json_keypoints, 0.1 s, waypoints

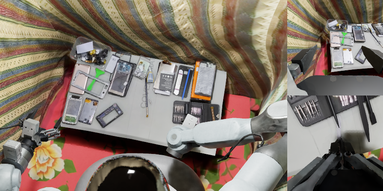R 257 -184 12, 14 -16 -98, -44 -89 9, 7. L 299 338 247, 78 -20 -59, -25 -97 1, 92. Camera 116 -24 1369, 23 2 -97, 3 -100 -1
{"right": {"points": [240.6, -165.0, 129.5, 262.9, -172.5, 11.1, 251.3, -196.2, 13.4]}, "left": {"points": [205.0, 362.0, 317.5, 285.3, 283.2, 247.6, 313.0, 392.0, 246.9]}}

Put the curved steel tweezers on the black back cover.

{"right": {"points": [234.4, -171.6, 134.4, 255.0, -182.1, 16.3, 246.2, -200.0, 18.0]}}
